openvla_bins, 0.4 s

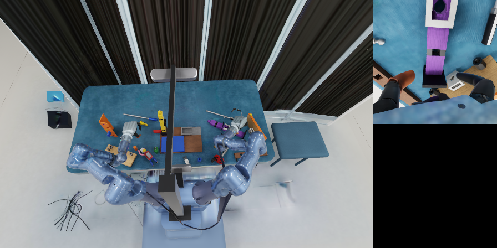R 349 30 1311, 24 50 83, 39 -83 39, 61, tips 1 91 125, -9 142 137, -13 79 74, -29 85 66, -47 88 59. L -303 55 1290, 48 36 80, -8 -89 45, 29, tips -2 101 113, 14 129 134, 23 76 91, 36 82 76, 55 87 71. Camera 1265, -1 -48 -88

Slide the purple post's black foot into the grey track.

129 132 139 119 137 133 142 128 128 128 128 128 128 128 128 128 128 128 128 128 128 128 128 128 129 128 128 128 88 128 128 128 128 128 128 128 128 128 128 128 128 128 128 128
